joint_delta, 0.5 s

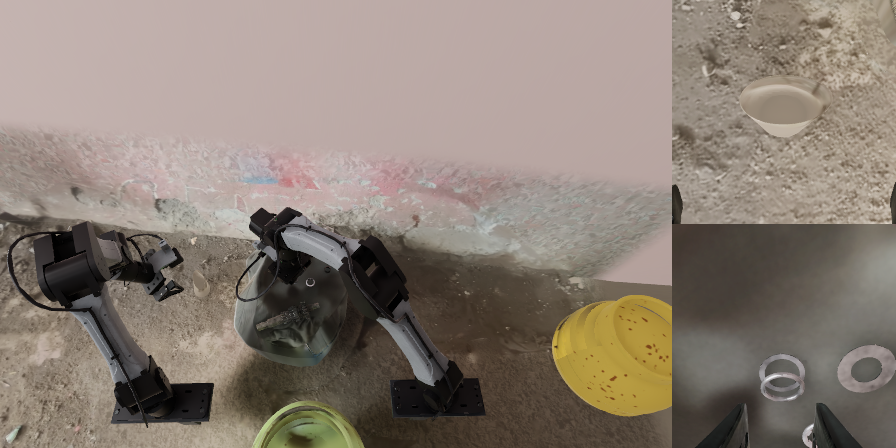R joints 48 136 113 -69 0 -3, 301 28 274, -2 -2 -100, 78 -62 0, 31. L joints 26 128 62 -19 29 78, 355 394 165, 28 -40 -87, -80 -59 1, 97. Camera -149 -49 1232, 54 -3 -84, -2 -100 3

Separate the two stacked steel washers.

R500510467543500529501 L500500500500500500501
